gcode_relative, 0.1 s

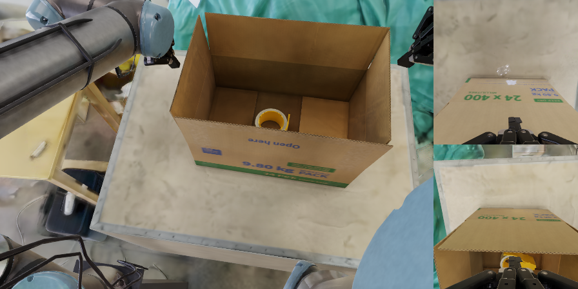R 523 -301 371, 4 26 -96, -100 5 -2, 0. L 538 186 300, -1 -30 -95, 100 -5 0, 1. Camera 86 -29 889, 39 13 -91, 14 -99 -8

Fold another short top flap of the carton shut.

T1 G91 G1 X0.2 Y0.5 Z-11.3 A0.0 B0.0 C0.0 S0.4
T2 G91 G1 X0.0 Y0.0 Z0.0 A0.0 B0.0 C0.0 S0.0
